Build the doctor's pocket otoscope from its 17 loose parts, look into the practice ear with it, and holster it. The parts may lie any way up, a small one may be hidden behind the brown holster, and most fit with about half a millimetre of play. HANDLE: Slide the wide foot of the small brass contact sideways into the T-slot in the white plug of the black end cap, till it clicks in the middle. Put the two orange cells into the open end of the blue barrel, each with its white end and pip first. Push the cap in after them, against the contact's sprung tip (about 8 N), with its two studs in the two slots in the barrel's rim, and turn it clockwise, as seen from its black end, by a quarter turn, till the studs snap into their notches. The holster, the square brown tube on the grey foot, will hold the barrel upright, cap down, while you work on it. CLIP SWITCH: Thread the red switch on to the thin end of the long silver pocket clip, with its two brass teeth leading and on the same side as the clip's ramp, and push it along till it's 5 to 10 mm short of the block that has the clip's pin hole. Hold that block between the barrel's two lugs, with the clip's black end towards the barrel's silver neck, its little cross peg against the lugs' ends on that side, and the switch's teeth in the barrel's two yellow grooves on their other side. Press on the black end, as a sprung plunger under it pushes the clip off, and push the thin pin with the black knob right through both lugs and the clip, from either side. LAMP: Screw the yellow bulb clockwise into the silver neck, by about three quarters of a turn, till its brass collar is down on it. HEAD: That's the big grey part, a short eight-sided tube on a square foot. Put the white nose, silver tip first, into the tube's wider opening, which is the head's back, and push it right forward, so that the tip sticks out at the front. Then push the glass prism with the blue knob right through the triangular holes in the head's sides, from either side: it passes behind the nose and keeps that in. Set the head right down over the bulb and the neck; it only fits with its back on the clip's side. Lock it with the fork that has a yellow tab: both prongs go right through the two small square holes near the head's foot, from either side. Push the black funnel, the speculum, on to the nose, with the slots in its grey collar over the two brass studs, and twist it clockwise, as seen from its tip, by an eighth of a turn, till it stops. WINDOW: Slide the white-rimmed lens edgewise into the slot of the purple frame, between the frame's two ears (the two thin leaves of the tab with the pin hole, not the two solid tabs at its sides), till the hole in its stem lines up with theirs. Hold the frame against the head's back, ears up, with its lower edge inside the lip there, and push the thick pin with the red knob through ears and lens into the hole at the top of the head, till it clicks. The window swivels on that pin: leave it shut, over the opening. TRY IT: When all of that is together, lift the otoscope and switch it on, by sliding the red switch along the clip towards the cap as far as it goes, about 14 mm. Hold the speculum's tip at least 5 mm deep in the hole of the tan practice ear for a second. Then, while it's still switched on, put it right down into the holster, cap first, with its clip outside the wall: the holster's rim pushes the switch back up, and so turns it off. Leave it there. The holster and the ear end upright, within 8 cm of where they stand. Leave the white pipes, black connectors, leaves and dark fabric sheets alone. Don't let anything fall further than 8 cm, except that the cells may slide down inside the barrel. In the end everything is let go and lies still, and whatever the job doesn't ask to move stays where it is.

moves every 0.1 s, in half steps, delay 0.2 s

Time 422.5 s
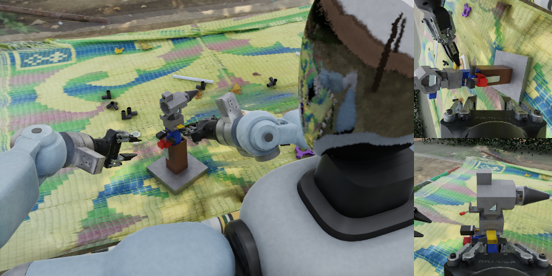C542 R477672454440548564572498569015e613643427 L453675442545559567468581450039e407615299

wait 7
R500500500500500500514
R499500502500500500509
R499500502500500500507
hold
hold
hold
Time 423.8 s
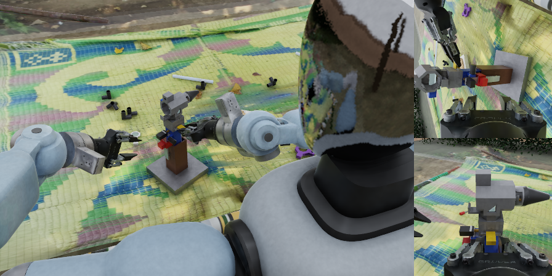C542 R477672454440548564572498569024e613643427 L453675442545559567468581450039e407615299

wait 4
R515492486500500500524
R530486471501498498524
R541486469501494496517
R546490474502492494505
R547496489501486490500
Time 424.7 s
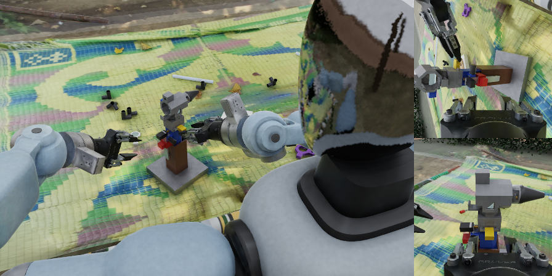C542 R481671452440549563571497570045e617642426 L453675442545559567468581450039e407615299

R546502500500480487500
R555506519503478484500
R559512525504474480500
R564516530503472478500e573420472
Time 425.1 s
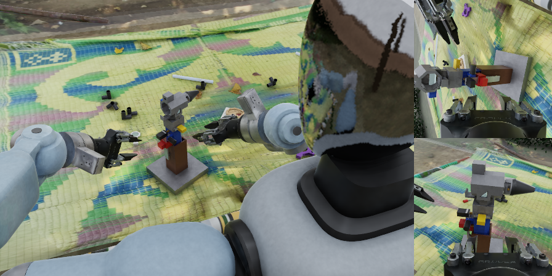C542 R491671450437554556562491578048e630635423 L453675442545559567468581450039e407615299

R566516537503472478500e565418474
R567514540505472476500
R567520540503472476500
R565518539503472478500
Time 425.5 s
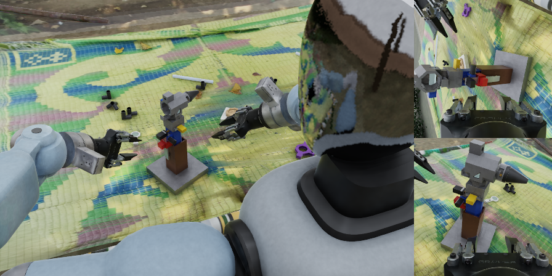C542 R503675454435563542540481590048e644622418 L453675442545559567468581450039e407615299

R567518540503474478500e522444484
R567518540503474478500e514442490
R567516540505472478500
R567516541505472478500
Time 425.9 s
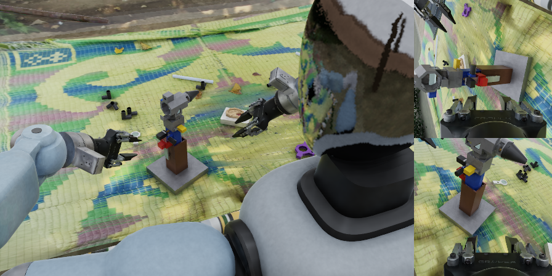C542 R516679460438573529515475596048e650612414 L453675442545559567468581450039e407615299

R565518539503472478500
R565518539503472478500
R565518539503472478500
R564516538503472478500
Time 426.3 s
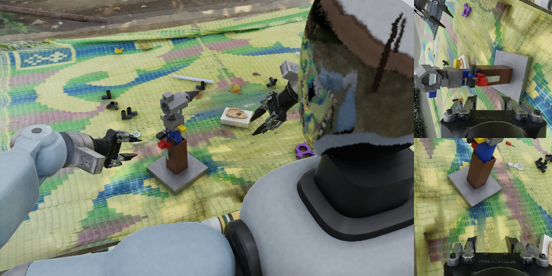C542 R530683466445582517488472595048e650605413 L453675442545559567468581450039e407615299

R564516538505472478500
R564516538505472478500
R564518536503472476500
R564518536503472476500
